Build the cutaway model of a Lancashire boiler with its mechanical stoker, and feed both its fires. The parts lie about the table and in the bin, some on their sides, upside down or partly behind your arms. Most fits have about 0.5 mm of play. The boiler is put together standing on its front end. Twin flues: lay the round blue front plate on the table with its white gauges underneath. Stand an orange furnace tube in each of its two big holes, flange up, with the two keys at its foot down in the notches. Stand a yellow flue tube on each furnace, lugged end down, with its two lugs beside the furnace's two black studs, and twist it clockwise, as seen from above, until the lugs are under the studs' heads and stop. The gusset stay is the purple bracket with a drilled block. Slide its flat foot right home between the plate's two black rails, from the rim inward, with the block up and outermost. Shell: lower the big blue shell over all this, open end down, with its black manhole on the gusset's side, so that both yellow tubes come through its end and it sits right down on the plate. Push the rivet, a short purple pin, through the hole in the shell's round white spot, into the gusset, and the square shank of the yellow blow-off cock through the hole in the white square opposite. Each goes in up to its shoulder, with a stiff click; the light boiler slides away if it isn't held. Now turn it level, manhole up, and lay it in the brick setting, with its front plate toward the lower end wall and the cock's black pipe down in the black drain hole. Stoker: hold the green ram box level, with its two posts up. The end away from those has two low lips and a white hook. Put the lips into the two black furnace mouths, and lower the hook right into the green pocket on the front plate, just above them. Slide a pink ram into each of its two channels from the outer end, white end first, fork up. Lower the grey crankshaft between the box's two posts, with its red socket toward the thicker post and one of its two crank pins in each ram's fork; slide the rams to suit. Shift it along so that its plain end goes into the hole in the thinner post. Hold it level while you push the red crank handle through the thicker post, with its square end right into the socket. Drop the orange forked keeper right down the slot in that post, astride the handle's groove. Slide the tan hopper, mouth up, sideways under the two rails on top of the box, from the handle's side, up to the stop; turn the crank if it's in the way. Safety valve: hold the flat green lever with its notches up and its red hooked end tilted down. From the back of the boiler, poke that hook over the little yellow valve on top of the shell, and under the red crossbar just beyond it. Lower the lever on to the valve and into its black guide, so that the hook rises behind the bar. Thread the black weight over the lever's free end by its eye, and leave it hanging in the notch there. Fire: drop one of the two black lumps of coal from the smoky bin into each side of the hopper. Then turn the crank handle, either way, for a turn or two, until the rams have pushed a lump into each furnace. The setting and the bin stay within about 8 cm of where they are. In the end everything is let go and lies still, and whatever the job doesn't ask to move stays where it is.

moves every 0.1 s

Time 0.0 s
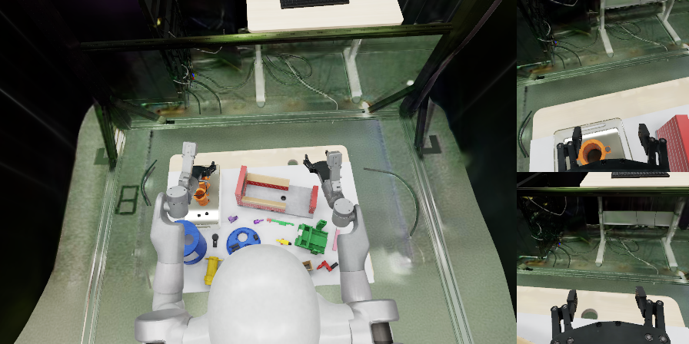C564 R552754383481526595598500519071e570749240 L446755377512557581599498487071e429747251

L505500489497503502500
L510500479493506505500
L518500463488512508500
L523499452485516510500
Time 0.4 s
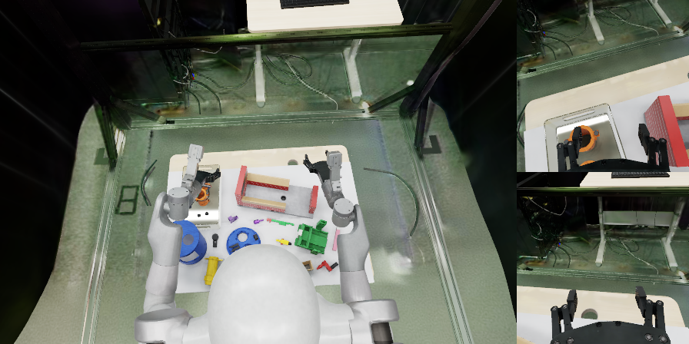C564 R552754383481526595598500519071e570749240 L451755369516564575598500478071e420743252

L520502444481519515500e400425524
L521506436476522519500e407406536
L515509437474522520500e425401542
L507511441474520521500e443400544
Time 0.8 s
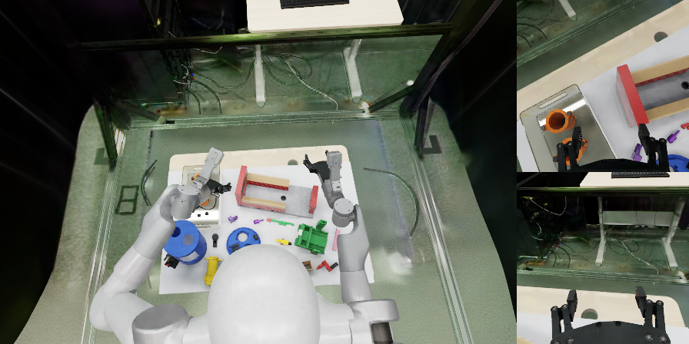C564 R552754383481526595598500519071e570749240 L463755355523579556590505456071e399723262

L499512450476518521500e463404543
L495511462480516519500e481414541
L496512477485514516500e498430537
L503514486487513512500
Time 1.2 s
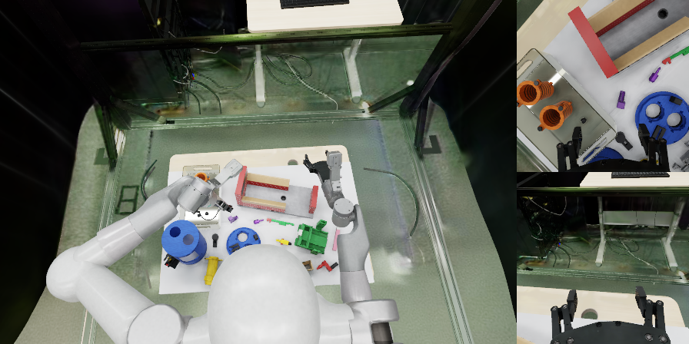C564 R552754383481526595598500519071e570749240 L464761339514595527576507435071e392694277

L506531492488512510500
L505546496488512510500
L504556496488512509500e534495532
L504556498489511509500
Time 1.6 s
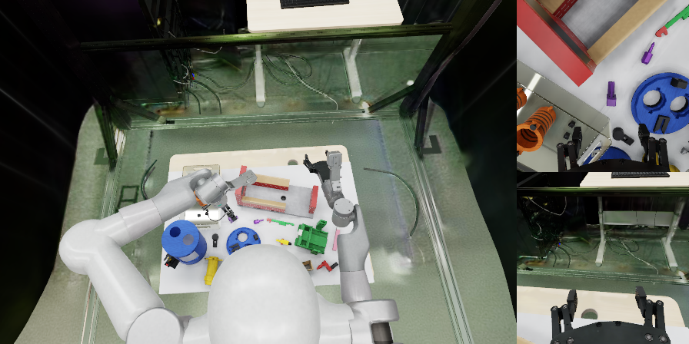C564 R552754383481526595598500519071e570749240 L467780337505599509562504422071e403688289

L502545498491508507500
L503534497493506505500
L501518499496503503500e517495511
L501506499e508493506
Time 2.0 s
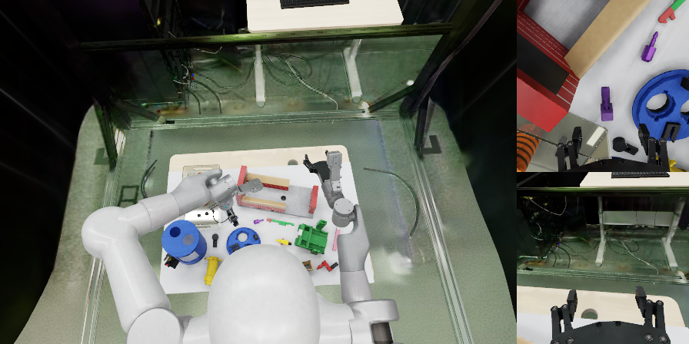C564 R552754383481526595598500519071e570749240 L468791336500600500556500417071e412689296

L499499502
hold
hold
hold
L500504500500500500460
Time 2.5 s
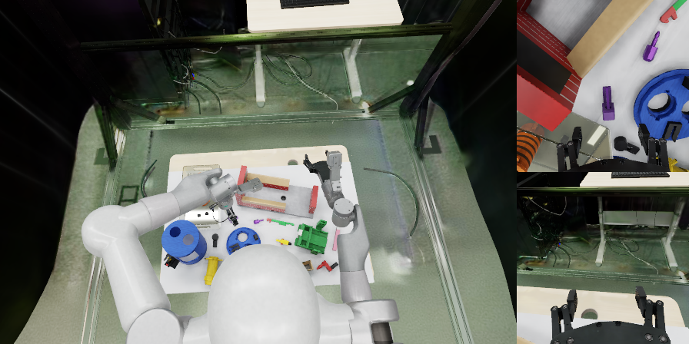C564 R552754383481526595598500519071e570749240 L468791337500600500556501417065e413688296

L500509500500500500460
L500512499500500500470
L501513498500500500489e508492505
L501513499e510489507
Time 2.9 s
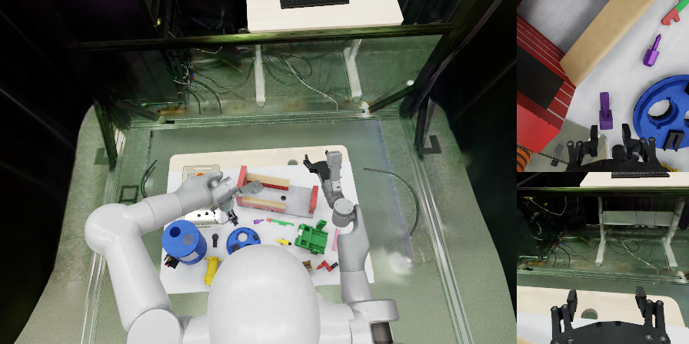C564 R552754383481526595598500519071e570749240 L468796336501600500557500418030e414688297

L497510502
L498511501
L500512500
L500511498e508496504
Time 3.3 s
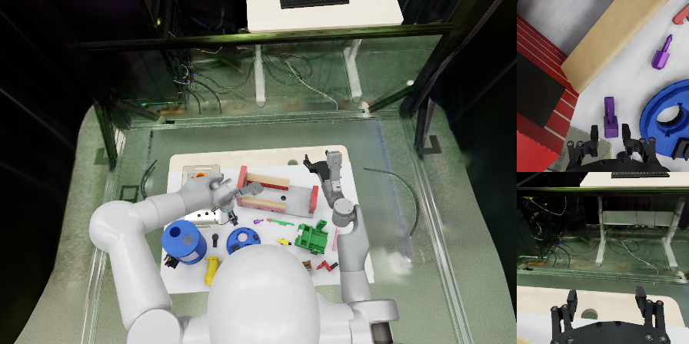C564 R552754383481526595598500519071e570749240 L468800337500600501557501418030e417688299

L500507498e508491505
L498504501
L499505502
L500507500
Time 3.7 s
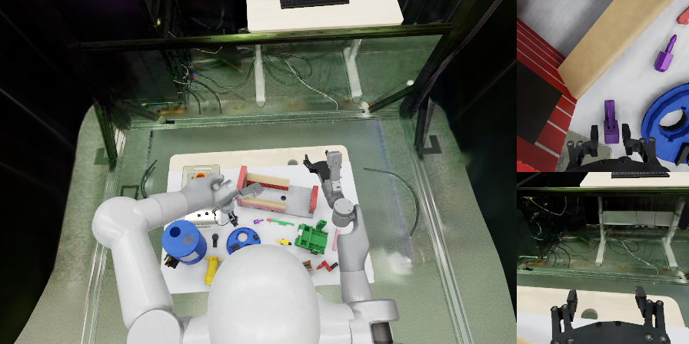C564 R552754383481526595598500519071e570749240 L468802337500600501557501418030e419687300

L500509498
L500506498e505498502
L501503498e504496502
hold
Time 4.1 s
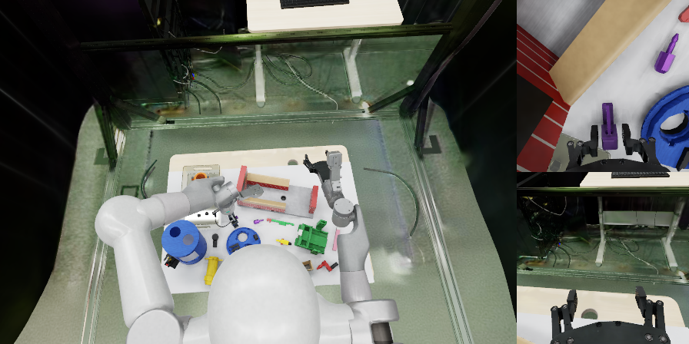C564 R552754383481526595598500519071e570749240 L468804336500600501556501417030e421687300

hold
hold
hold
L500500501500500499471
L500500501500500499471
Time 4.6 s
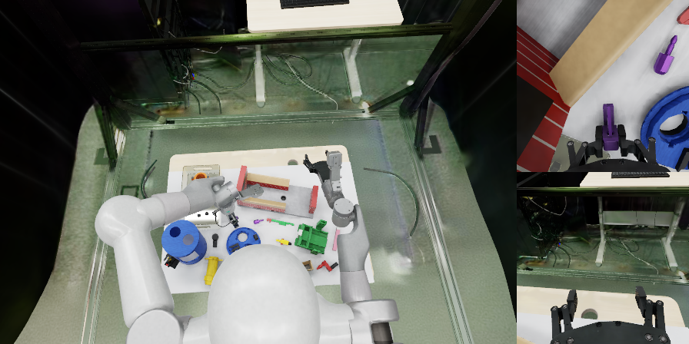C564 R552754383481526595598500519071e570749240 L468804336500600501556500417018e421687300

L499500500500500500482
L499500500500500501483
L499500500500500500483
L500500500500500500483
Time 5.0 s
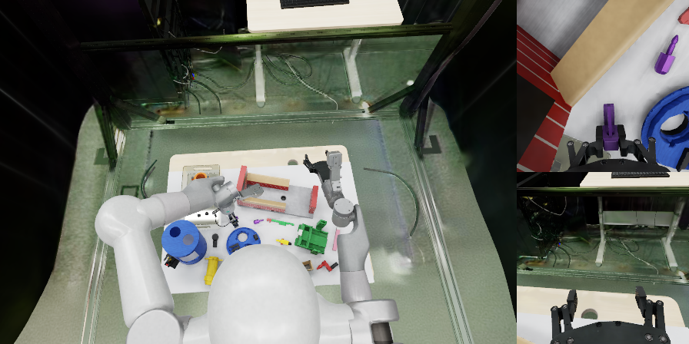C564 R552754383481526595598500519071e570749240 L468804337500600501556500417018e421686300

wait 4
L499491500
L500483500
L500477499
L499477496
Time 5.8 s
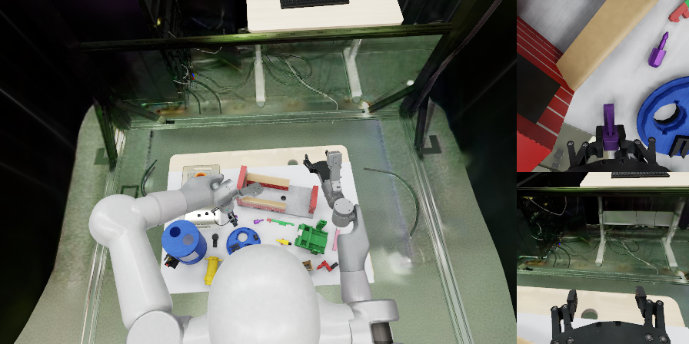C564 R552754383481526595598500519071e570749240 L468798336500600500556501417018e418682300

L497477486500502500490
L496478479500504500490e485478493
L494481469500505499490e481479490
L491485464501505500490
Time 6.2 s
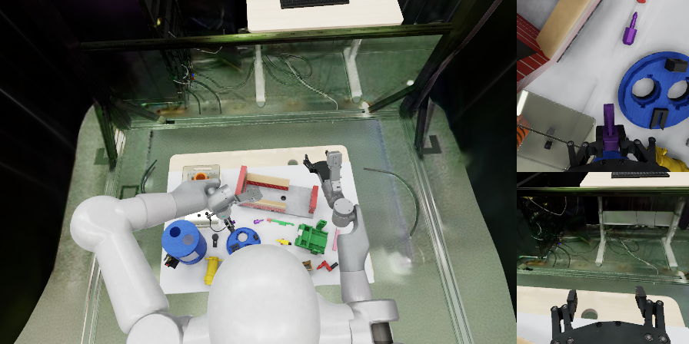C564 R552754383481526595598500519071e570749240 L466790326500600501552501415018e412676296

L489493454500506500490
L490500450500507499490
L490509454500506499490
L492515459499505500490
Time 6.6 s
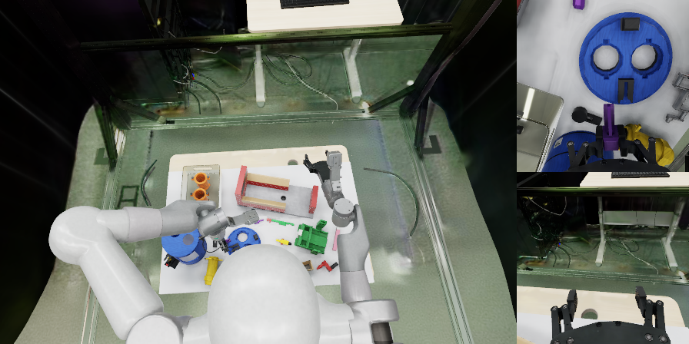C564 R552754383481526595598500519071e570749240 L462791309500600502544502410018e404675291

L496519473499503500490
L499520485e495520497
L500512495e496515497
L500505497
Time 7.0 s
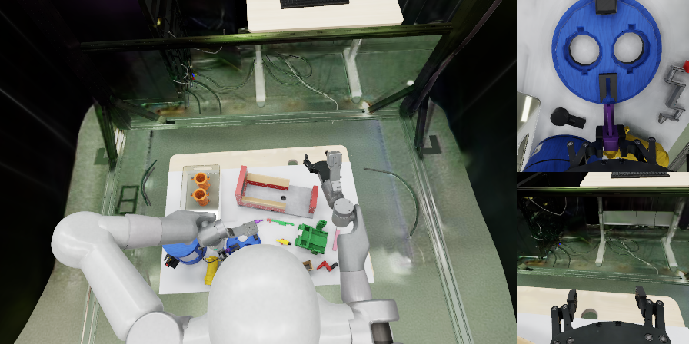C564 R552754383481526595598500519071e570749240 L461796303500600501543501409018e402680290

hold
hold
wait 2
L500503498
L500507498
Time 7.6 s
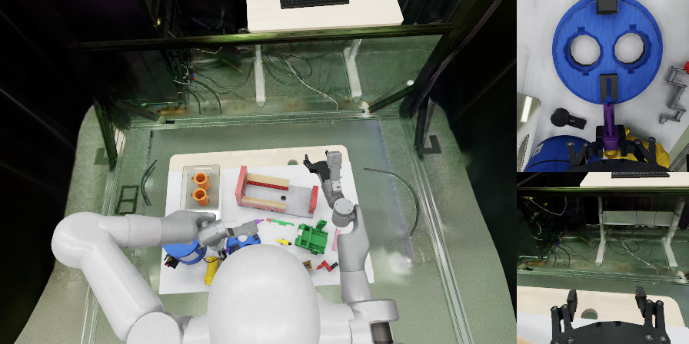C564 R552754383481526595598500519071e570749240 L461797303500600502543501410018e402680290

L503506500
L505503502
L506500502
L506500502
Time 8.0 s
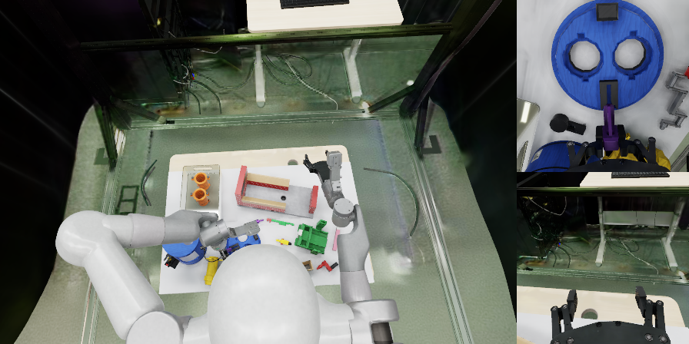C564 R552754383481526595598500519071e570749240 L463798304500600501543501410018e404682291

L506500502
L505500502
L502500501
hold
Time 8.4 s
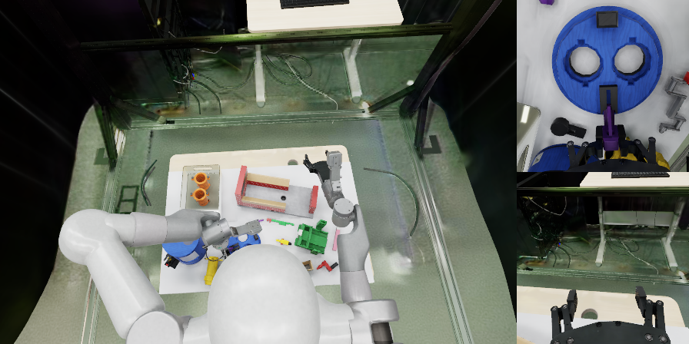C564 R552754383481526595598500519071e570749240 L464798305500600501543501410018e405682292

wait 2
L504500501
L508500503
L510500504
L509500504
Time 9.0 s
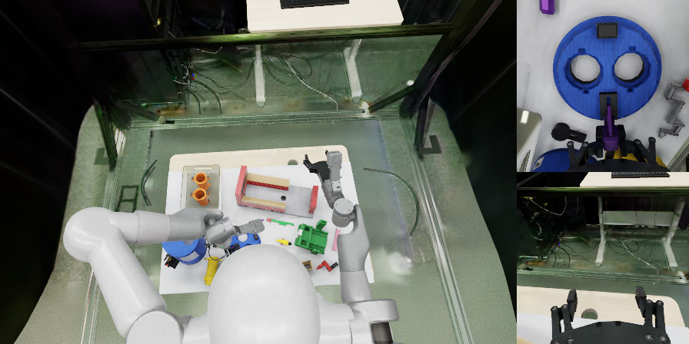C564 R552754383481526595598500519071e570749240 L467798306500600501543501410018e407683293

L507500503
L507500503
L507500503
L507500503
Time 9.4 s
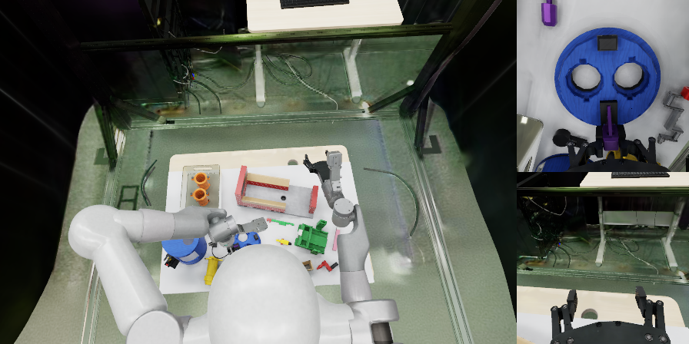C564 R552754383481526595598500519071e570749240 L469798307500600501543501410018e409683294

L504500502
L502500501
hold
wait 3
L500500500499501500514
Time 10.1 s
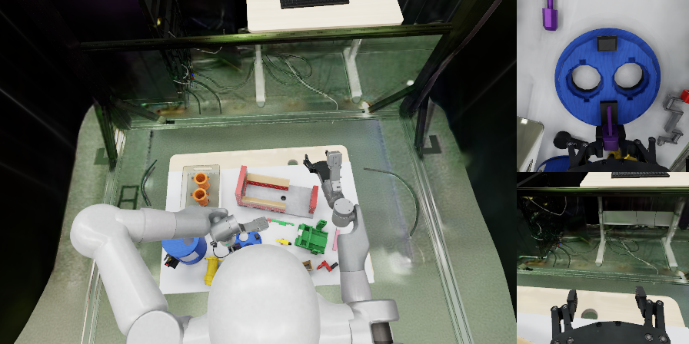C564 R552754383481526595598500519071e570749240 L470798307500600501543501409018e409683295

L500500500499501500509
L500499500500500500507
hold
hold
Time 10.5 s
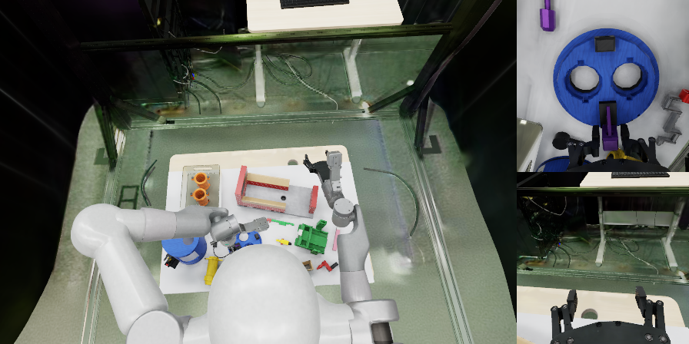C564 R552754383481526595598500519071e570749240 L470798307500600501542500409027e410683295

hold
hold
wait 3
L500491501500500500540
L500482501500500500540
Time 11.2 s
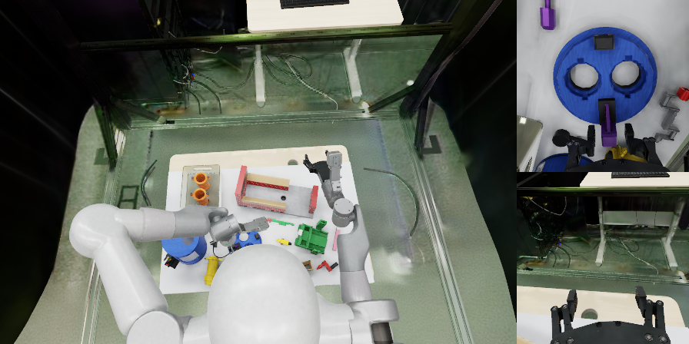C564 R552754383481526595598500519071e570749240 L470796307500600500542500409047e409682295

L499475504501500499532
L497474506501500499512
L492470516502498497500e488473491
L488467526504496495500e484471485
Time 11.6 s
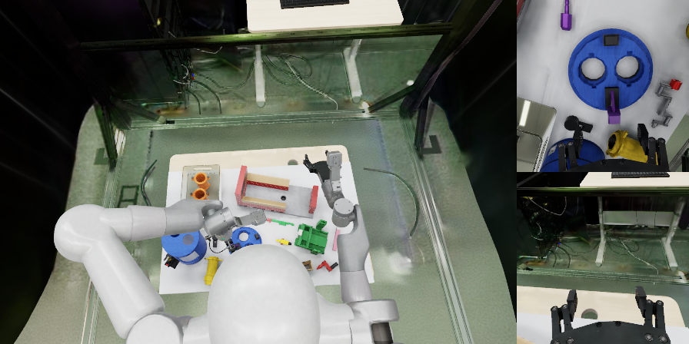C564 R552754383481526595598500519071e570749240 L468785311504600502544500410069e405675291

L478475544507493493500
L473486552507492491500
L468495556506490491500
L468498556507490491500
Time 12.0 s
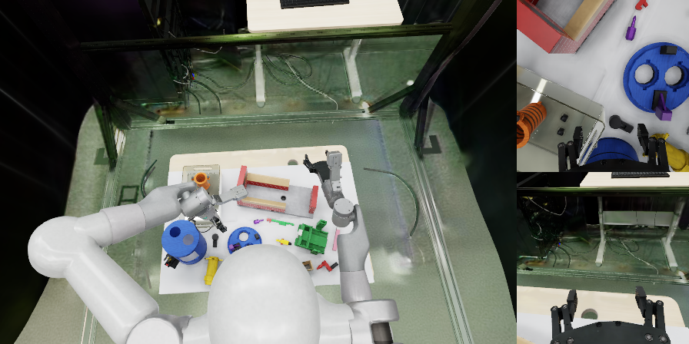C564 R552754383481526595598500519071e570749240 L458779331516598513554502416069e397671284

L468500557507490491500e486514487
L468501555506490490500e489518491
L470503554506490489500
L469503554507491491500
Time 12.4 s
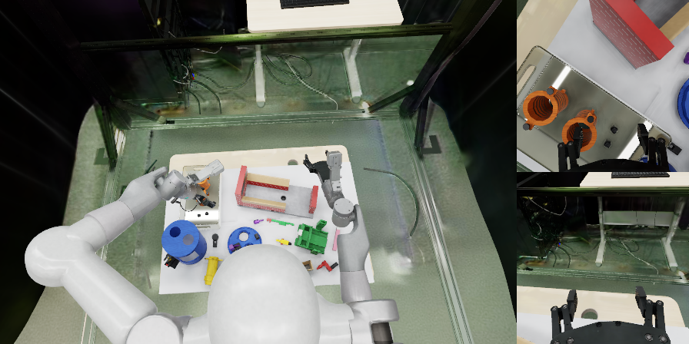C564 R552754383481526595598500519071e570749240 L446779355528593526565502424069e394676281

L470507552506492492500
L473512549505492492500
L479516536504494494500e508525508
L485517523503496495500e507523506
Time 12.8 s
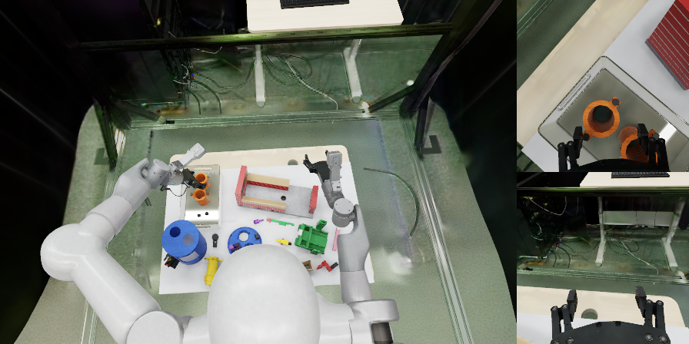C564 R552754383481526595598500519071e570749240 L436782372534587536572501430069e396682284

L494512509501498497500
L498506502
L502502499
L501502499
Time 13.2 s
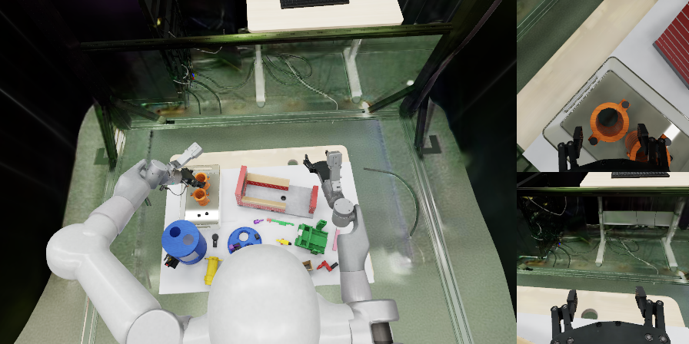C564 R552754383481526595598500519071e570749240 L435784374535586537573500431069e397685285

L501502499
L501502499
L500502499
L500502499
L500502499
L501502498
L501501498
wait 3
L502507502
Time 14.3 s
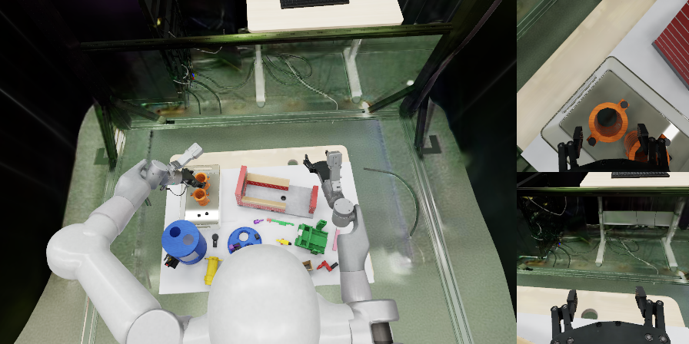C564 R552754383481526595598500519071e570749240 L436785374535586537573500431069e398685285

L504512505
L506513504
L505510503
L504508503
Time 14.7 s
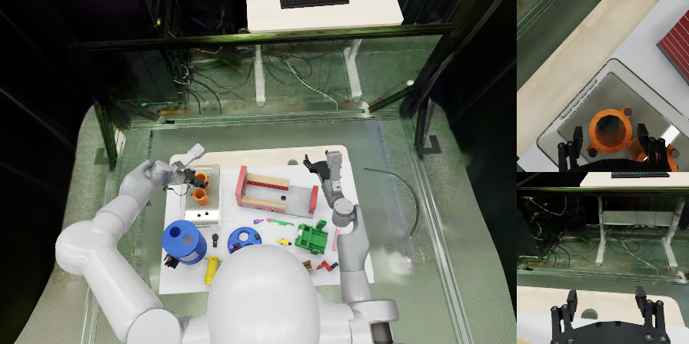C564 R552754383481526595598500519071e570749240 L437789376534586537573500431069e400688287

L504508502
L504508502
L503508502
L504507502
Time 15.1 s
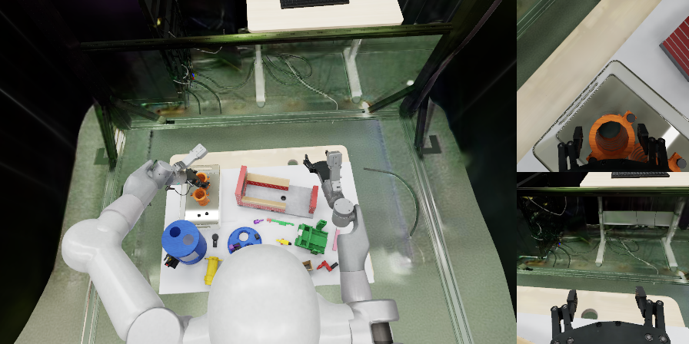C564 R552754383481526595598500519071e570749240 L438791377534586537573500431069e402690289

L503504500
L502502500
hold
hold
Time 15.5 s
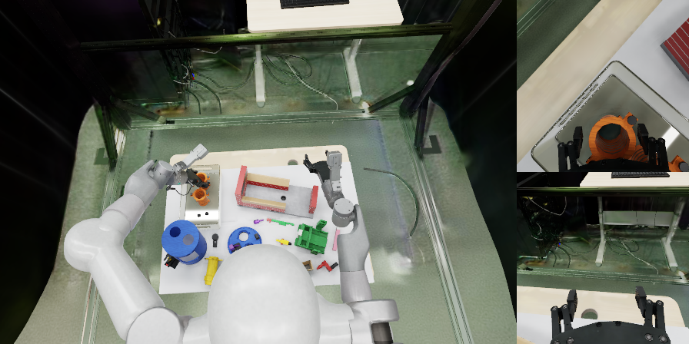C564 R552754383481526595598500519071e570749240 L438792377534586537573500431069e403690289

hold
hold
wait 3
L500500499499499500460
L500500500499499500460
